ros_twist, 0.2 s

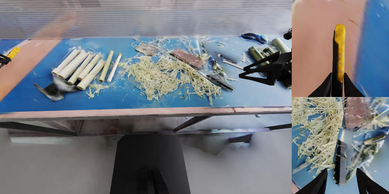R 446 -337 92, 51 46 -73, 68 -73 1, 47. L 561 682 70, 66 16 -73, 24 -97 0, 19. Base. Camera 219 26 305, 50 0 -86, 0 -100 -1

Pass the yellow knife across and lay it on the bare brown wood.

right_twist: {linear: {x: -0.010, y: -0.005, z: -0.021}, angular: {x: -0.01, y: 0.06, z: -0.01}}
right_gripper: {position: 0.048}
left_twist: {linear: {x: 0.025, y: 0.149, z: 0.000}, angular: {x: 0.03, y: -0.01, z: 0.46}}
left_gripper: {position: 0.000}
cmd_vel: {linear: {x: 0.000, y: 0.000}, angular: {z: 0.00}}
